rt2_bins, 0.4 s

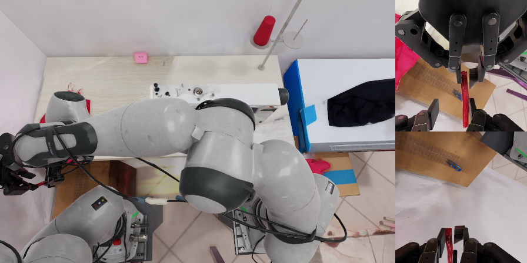R 141 476 182, -56 47 -69, -79 -54 28, 29. L 140 528 191, -20 -21 -96, -81 -51 28, 47. Camera 67 8 919, 30 -6 -95, -5 -100 5

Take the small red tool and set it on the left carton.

0 129 127 128 128 129 129 254 128 127 128 128 129 128 123
